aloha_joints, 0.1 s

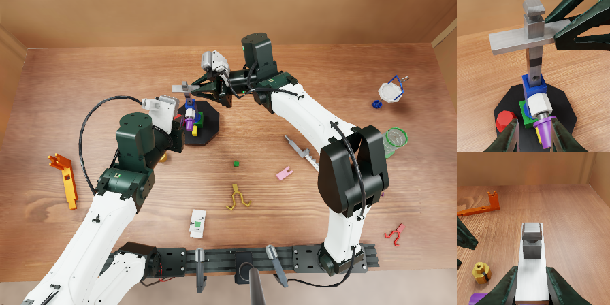R joints 26 122 94 -5 -60 -29, 429 106 221, 3 96 -27, 100 -3 0, 20. L joints -13 66 39 -3 6 3, 355 158 202, 82 -27 -50, -31 -95 1, 24. Camera 61 25 785, 32 0 -95, -2 -100 -1
[-0.228, 1.153, 0.679, -0.059, 0.100, 0.046, 0.25, 0.446, 2.121, 1.648, -0.093, -1.045, -0.499, 0.21]

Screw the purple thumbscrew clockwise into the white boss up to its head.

[-0.228, 1.153, 0.679, -0.059, 0.100, 0.046, 0.24, 0.445, 2.132, 1.636, -0.091, -1.044, -0.508, 0.08]
